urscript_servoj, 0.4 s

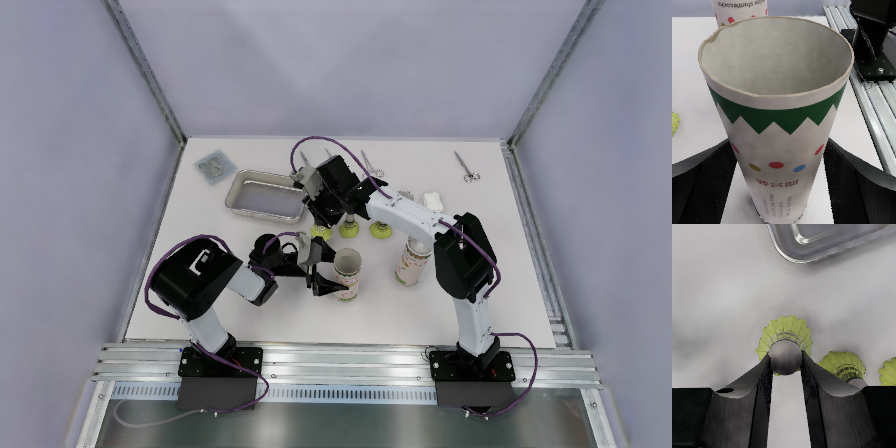R joints 44 117 97 -30 -11 -12, 355 73 123, 31 58 -75, 87 -49 -2, 21. L joints -34 98 20 78 59 1, 193 5 126, -4 -100 0, -100 4 -1, 64. Camera -171 16 963, 52 1 -86, 1 -100 -1
servoj([0.7634, 2.0382, 1.6953, -0.5296, -0.1955, -0.2119]) # right
rq_move(192) # right
servoj([-0.5932, 1.7075, 0.3423, 1.3636, 1.0301, 0.0125]) # left
rq_move(59) # left

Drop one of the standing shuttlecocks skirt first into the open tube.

servoj([0.7642, 1.7940, 1.8073, -0.9200, -0.2232, -0.2404]) # right
rq_move(196) # right
servoj([-0.5898, 1.7117, 0.3416, 1.3547, 1.0355, -0.0009]) # left
rq_move(103) # left
